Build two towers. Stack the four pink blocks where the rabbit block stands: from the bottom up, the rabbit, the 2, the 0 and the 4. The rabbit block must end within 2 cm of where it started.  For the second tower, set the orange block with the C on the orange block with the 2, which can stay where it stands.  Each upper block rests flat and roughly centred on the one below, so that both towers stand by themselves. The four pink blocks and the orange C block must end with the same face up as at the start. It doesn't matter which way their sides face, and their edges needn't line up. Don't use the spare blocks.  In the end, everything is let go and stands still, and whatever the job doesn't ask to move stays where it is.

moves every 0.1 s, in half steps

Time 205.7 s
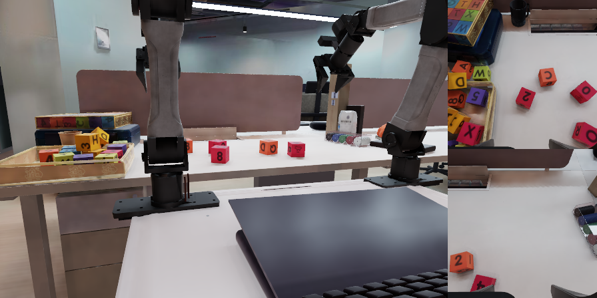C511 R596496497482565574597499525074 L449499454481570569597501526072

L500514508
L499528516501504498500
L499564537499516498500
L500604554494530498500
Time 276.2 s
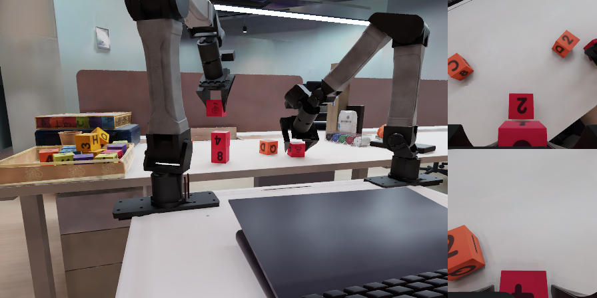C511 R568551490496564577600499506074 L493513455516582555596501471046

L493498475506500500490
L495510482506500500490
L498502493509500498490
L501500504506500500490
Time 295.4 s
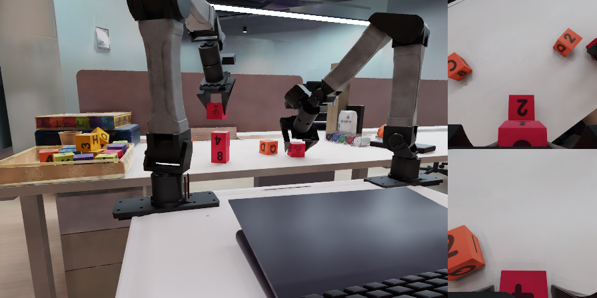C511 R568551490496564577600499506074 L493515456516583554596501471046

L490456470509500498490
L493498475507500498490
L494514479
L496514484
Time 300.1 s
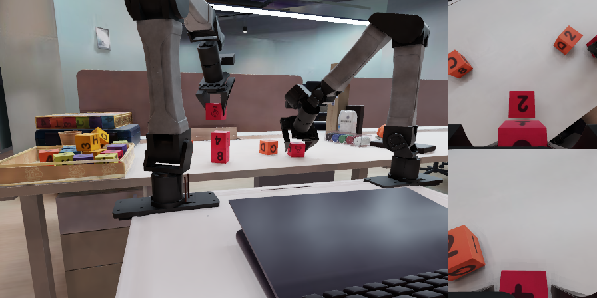C511 R568551490496564577600499506074 L493515456516582554596501471046

L511476520
L509520511
L508536502494500500490
L506536502
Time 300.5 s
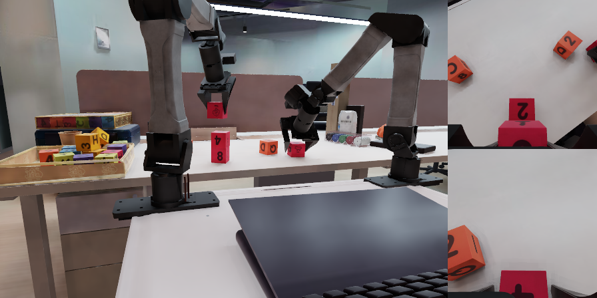C511 R568551490496564577600499506074 L494517458515583553596501471046

L505518504
L505502506
L505496506
L505498504
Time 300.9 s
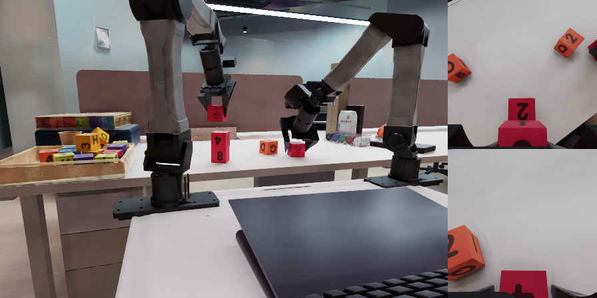C511 R568551490496564577600499506074 L494518458516583553596501471046

L504498501
L504498501
hold
hold
hold
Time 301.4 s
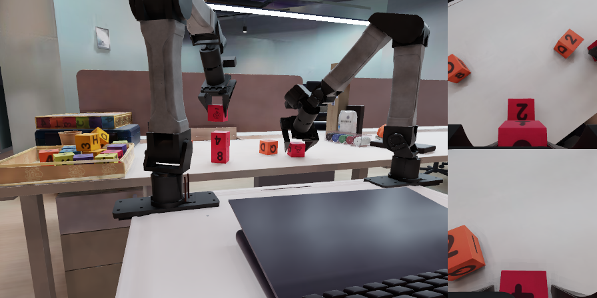C511 R568551490496564577600499506074 L494518458516583554596501471046

hold
hold
L498468487504500499490
L494436473509500498490
L490430464509500498490
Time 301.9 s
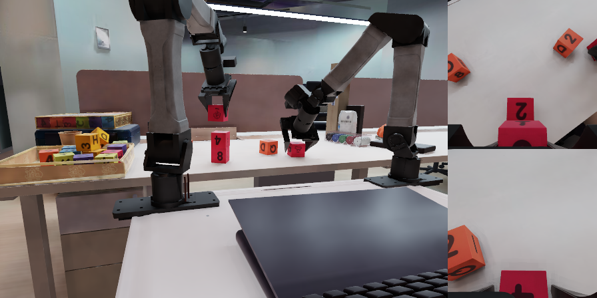C511 R568551490496564577600499506074 L494517457516583553596501471046

L487424459509500498490
L488458465509500498490
L490502472506498500490
L490520476
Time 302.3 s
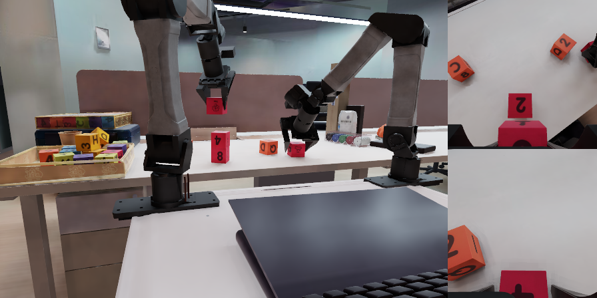C511 R568551490496564577600499506074 L494512454517580557596501471046

L491520481502498501490
L497514497502500501490
L498514508500500500490
L498510506
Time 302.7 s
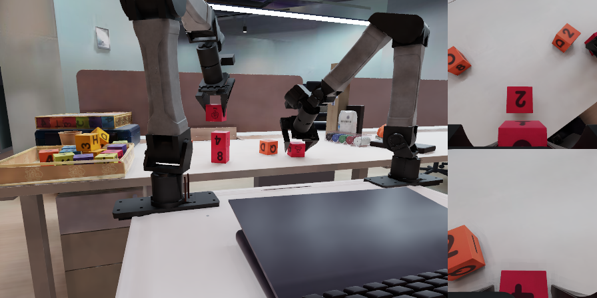C511 R568551490496564577600499506074 L493517452516582554596500471046

L497510503
L496508499
L496504499
L497504497
L495504496
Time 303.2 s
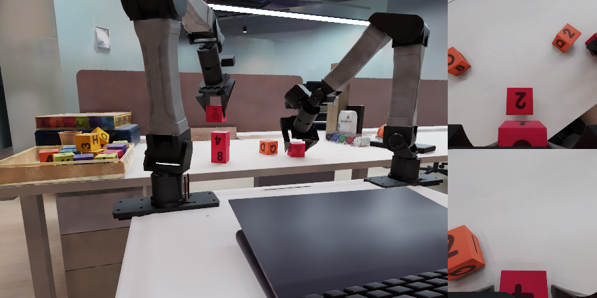C511 R568551490496564577600499506074 L493518453516583554596500471046

L497504497
L497502497
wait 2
L501478504
L503458511
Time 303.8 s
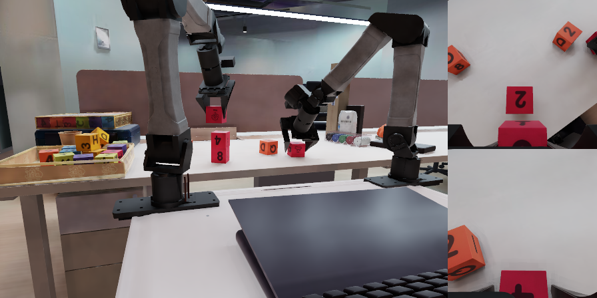C511 R568551490496564577600499506074 L493519452516583553596500471046

L502446520
L505440526
L502480521
L502522515
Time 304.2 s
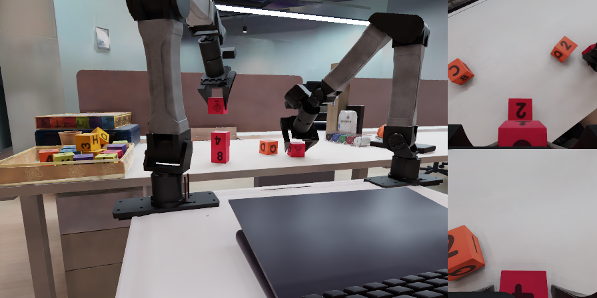C511 R568551490496564577600499506074 L494513457516581556596500471046

L498538506493500502490
L498538506
L498520506
L500506508
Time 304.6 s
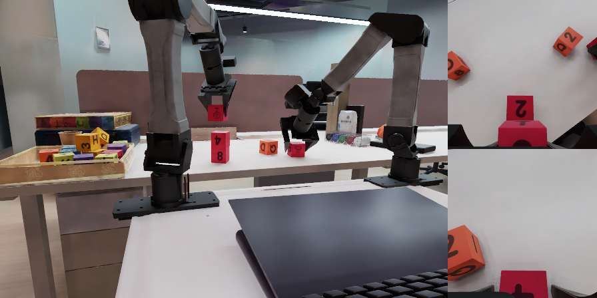C511 R568551490496564577600499506074 L494518457516583553596500471046

L499500510
L498500508
L498502506
L499502504
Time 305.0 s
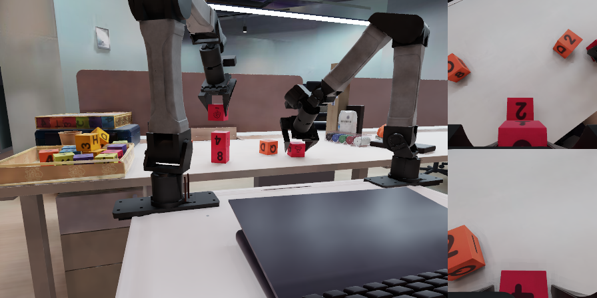C511 R568551490496564577600499506074 L495517458516583554596500471046

L499502504
hold
hold
hold
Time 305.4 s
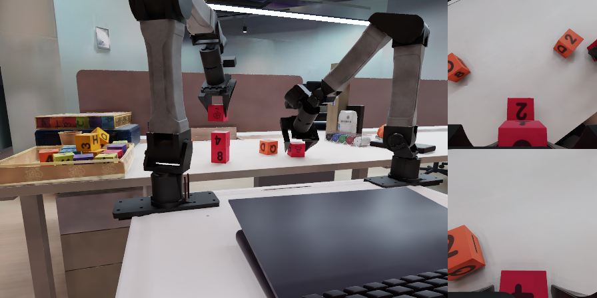C511 R568551490496564577600499506074 L494518458516583553596500471046

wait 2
L495466488506500500490
L491434474511500499490
L488428465509500498490
L486422458509500498490
L489458467509500498490
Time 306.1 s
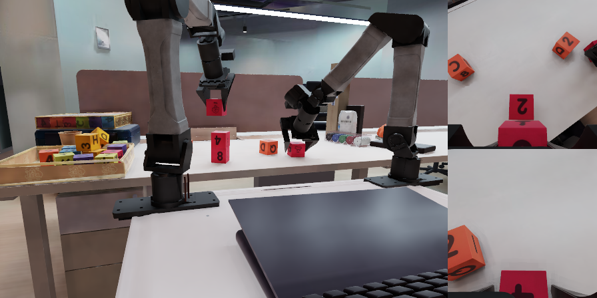C511 R568551490496564577600499506074 L493512455516581556596501472046

L492502472
L495518475
L495520482502502501490
L499512496502502501490
